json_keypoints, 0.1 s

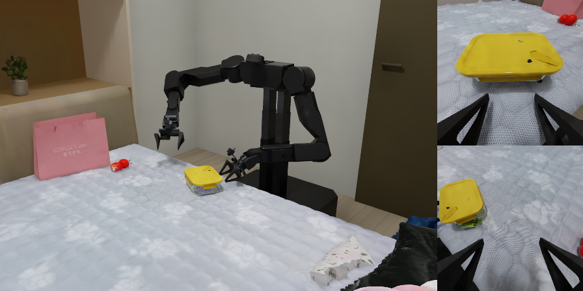R 479 -236 124, 59 48 -65, 62 -78 -1, 99. L 400 69 31, 75 -43 -50, -49 -87 0, 79. Camera 1700 1211 818, -70 -63 -34, -67 74 0
{"right": {"points": [407.5, -293.0, 201.5, 441.7, -189.0, 124.2, 515.7, -282.4, 123.2]}, "left": {"points": [310.1, 120.5, 91.1, 375.8, 26.2, 30.8, 424.6, 112.6, 30.3]}}

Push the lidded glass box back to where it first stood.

{"right": {"points": [408.3, -293.3, 202.8, 443.9, -189.7, 125.3, 517.5, -284.5, 125.3]}, "left": {"points": [312.7, 121.5, 94.0, 379.9, 27.6, 34.2, 428.2, 115.4, 34.6]}}
